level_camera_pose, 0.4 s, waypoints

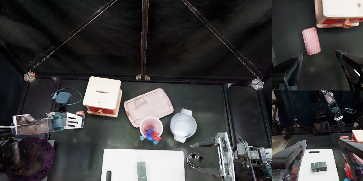R 182 741 132, -100 0 0, 0 0 100, 61. L -267 937 329, 17 88 44, 98 -11 -16, 61. Camera 1050, 0 90 45, 100 0 0
R545685283400500500500500600061 L433734332517588544598489484061

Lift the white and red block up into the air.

L434737334499593538600500502061
